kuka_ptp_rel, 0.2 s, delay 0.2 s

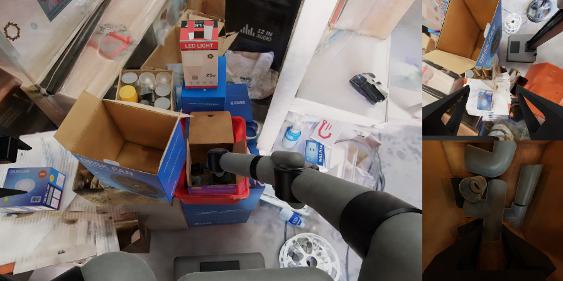R joints -38 -8 -84 -38 -1 43 -39, 410 -17 67, -1 -11 -99, 100 -2 -1, 35. L joints -65 115 -68 -104 30 -29 -71, 273 420 522, 18 -41 -89, -98 -6 -17, 89. Camera 44 49 1023, 48 -3 -87, -5 -100 0

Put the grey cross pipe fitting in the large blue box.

R: PTP_REL {A1 0.37, A2 0.62, A3 0.99, A4 -1.23, A5 -1.51, A6 0.62, A7 -0.47}
R: GRIP(26.2)
